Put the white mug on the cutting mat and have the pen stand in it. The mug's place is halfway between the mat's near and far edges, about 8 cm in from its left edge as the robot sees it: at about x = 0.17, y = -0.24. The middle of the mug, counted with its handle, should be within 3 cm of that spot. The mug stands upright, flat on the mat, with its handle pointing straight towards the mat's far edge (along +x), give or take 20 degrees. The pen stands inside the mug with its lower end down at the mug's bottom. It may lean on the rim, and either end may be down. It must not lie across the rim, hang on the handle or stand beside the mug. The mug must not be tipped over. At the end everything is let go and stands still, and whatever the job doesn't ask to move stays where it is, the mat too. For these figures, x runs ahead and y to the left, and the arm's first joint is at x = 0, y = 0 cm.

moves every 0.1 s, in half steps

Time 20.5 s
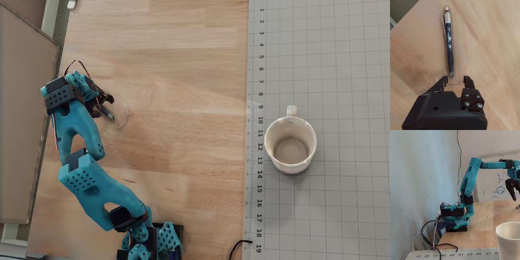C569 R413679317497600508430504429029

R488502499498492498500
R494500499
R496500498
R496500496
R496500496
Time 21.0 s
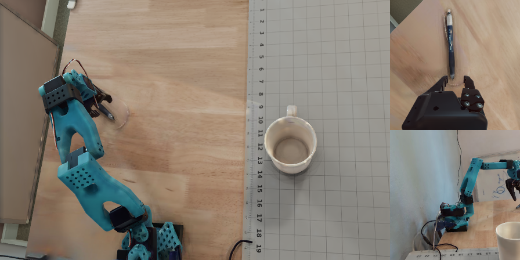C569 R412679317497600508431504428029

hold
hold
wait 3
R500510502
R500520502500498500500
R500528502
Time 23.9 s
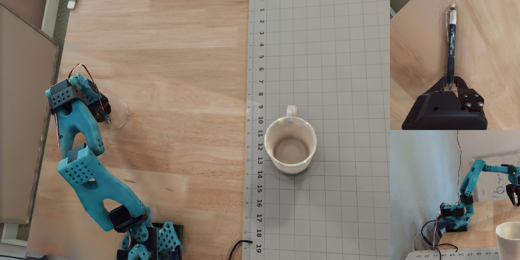C569 R412683317497600507436503423011

R538412502522482506490
R559430492524480502490
R568450487526478499490
R569454489529480495490
R571452489529480491490
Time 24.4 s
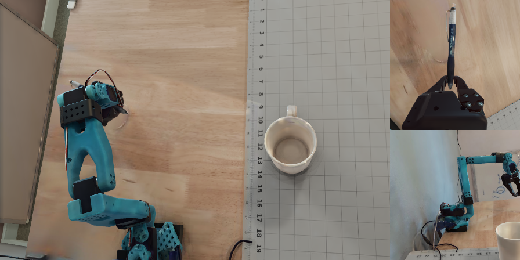C569 R428668314495597525454520413011

R573452489531482487490
R571452489532486483490
R571452489530488479490
R571454489527490474490
R569454489525492472490
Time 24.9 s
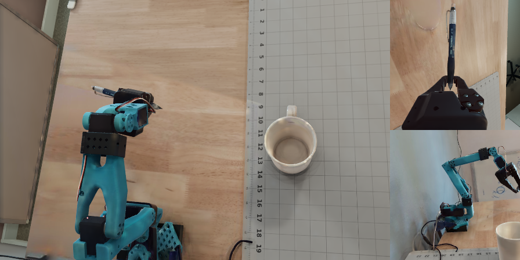C569 R446657311507588547475547416011

R567456488521492468490
R565458488517494468490
R565456488517498466490
R537470494512500479490
R537470494510498477490
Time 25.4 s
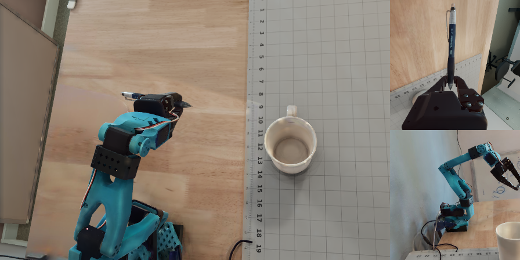C569 R460650308524580555493558419011

R553464489509496465490
R561458488510498461490
R557458490508498463490
R557460490504498462490
R557464488502498460490
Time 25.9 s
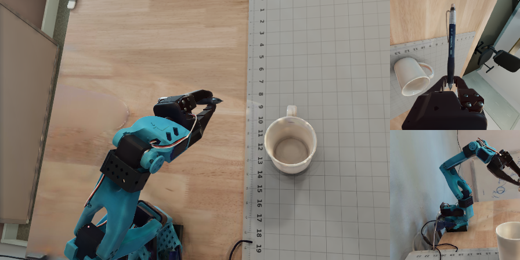C569 R475642305545567559517558421011

R555470487498498462490
R553470489496498461490
R551472489494500463491
R552474487492500463491
R552476487492500463491
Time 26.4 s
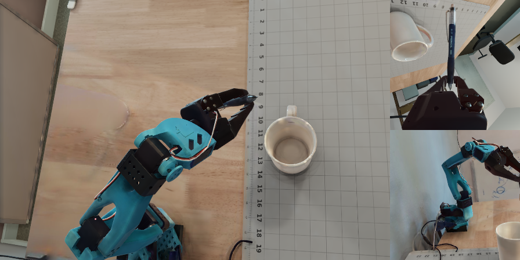C569 R489636303563553557538543418011

R550478487490500463491
R547480489487500465491
R547480489487500465491
R529484491494502479491
R523486492494502481491
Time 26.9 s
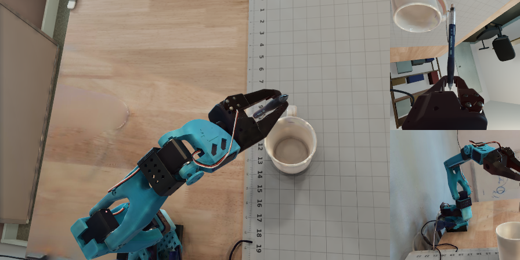C569 R499634301574542553548522415011

R529484491490500477491
R529484491492502479491
R517486494497502486491
R513488493497500488491
R517486494495500485491
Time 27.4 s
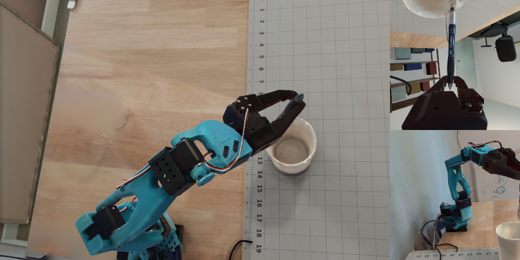C569 R504633300579537550550509414011

R517486494495502485491
R515486493497502486491
R515486493497502486491
R515486493495502487491
R511486495497500490491
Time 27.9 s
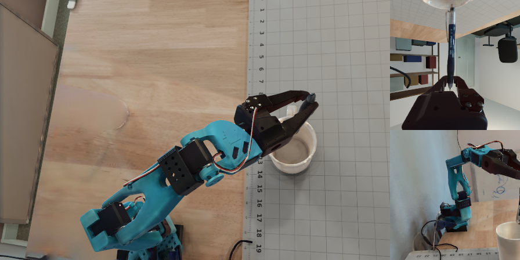C569 R508632299581533548551500414011

R504488496501502494491
R502490498
R500490498
R500492498
R500490496
R500492498
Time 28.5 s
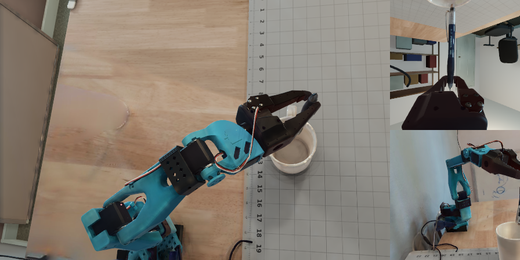C569 R508632299582532548551499414011

R500494498
R500494500
hold
hold
hold
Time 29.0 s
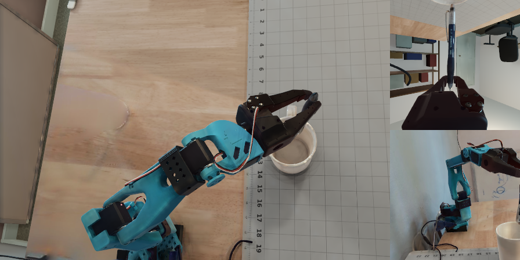C569 R508631299582531548551499414011

hold
R496524496
R493546493
R489568493
R487570493
R489562493
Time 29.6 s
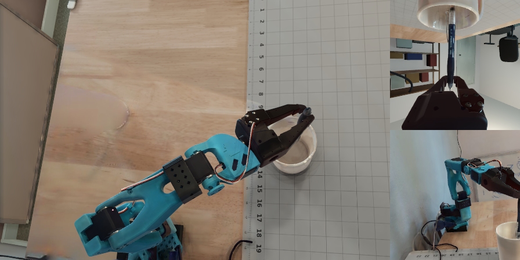C569 R506643297583529548551499414011

R489554493
R491546493
R492542495
R494536495
R494534495
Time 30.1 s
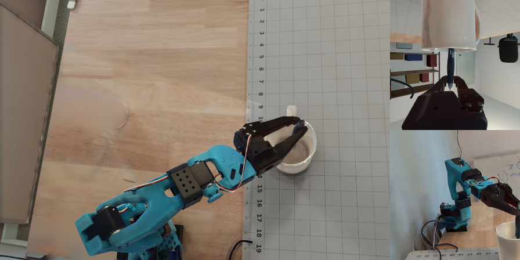C569 R505651296583528548551499414011

R494526497
R496522498
R496522498
R496522498
R496522498
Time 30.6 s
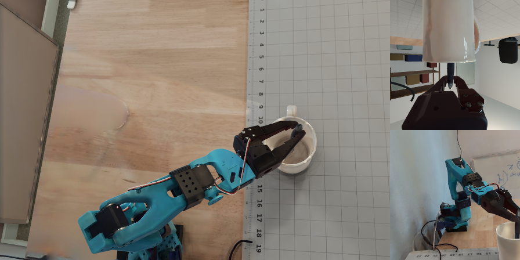C569 R504655296583528548551499414011

R496524496
R496518498
R498512498
R500508498
R498508500
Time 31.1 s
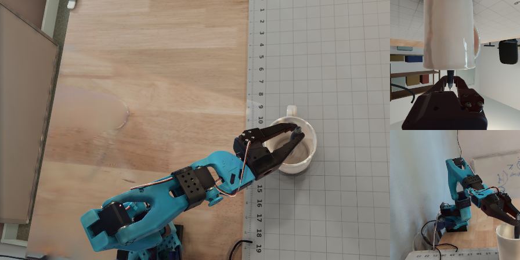C569 R504657296583528548550499414011

R498508500
R498508498
R498506500
hold
hold
R500500498500500500514
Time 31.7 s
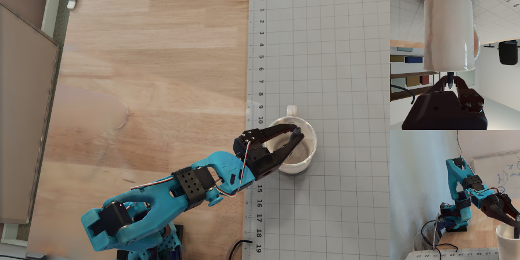C569 R503658296583529548550499414012

R500502500500500500511
R500502500500500500508
hold
hold
hold
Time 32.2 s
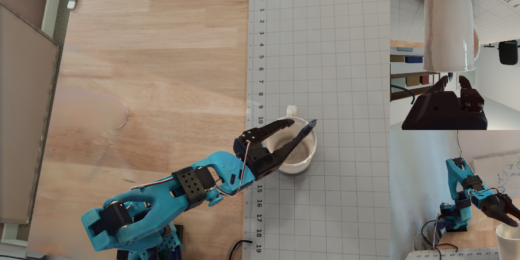C569 R504658296583529548550499414020

hold
R500500500500500500510
R500500500500500500510
R500500500500500500507
hold
hold
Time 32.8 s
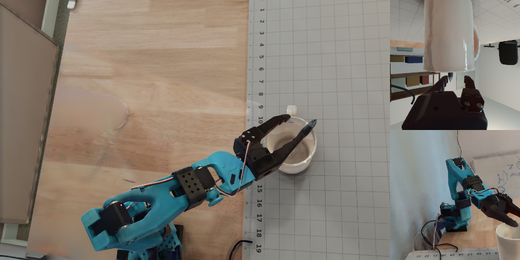C569 R504658296583529548550499414030

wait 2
R489490493
R479482488
R470468483
R460464478
R458460476
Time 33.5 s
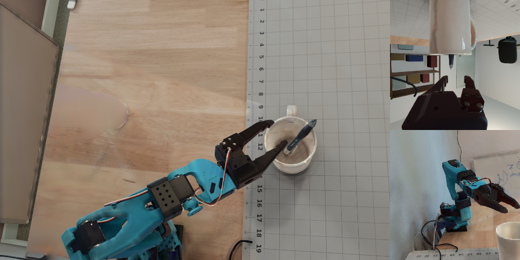C569 R496651291583528548550499414030

R458462476
R477476486
R494492497
hold
hold
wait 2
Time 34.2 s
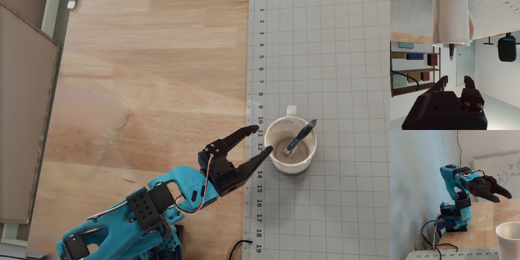C569 R492647289583527548550499414030

hold
hold
hold
hold
hold
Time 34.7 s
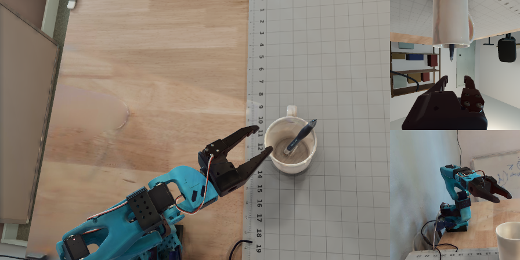C569 R492648289583528548550499414030

hold
hold
hold
hold
hold
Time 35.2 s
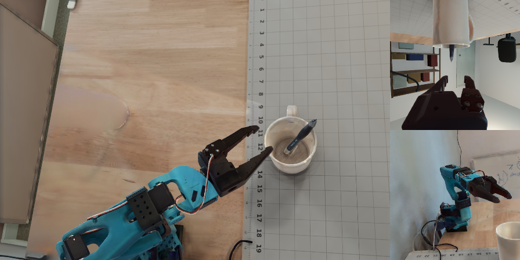C569 R492648289583528548550499414030

done
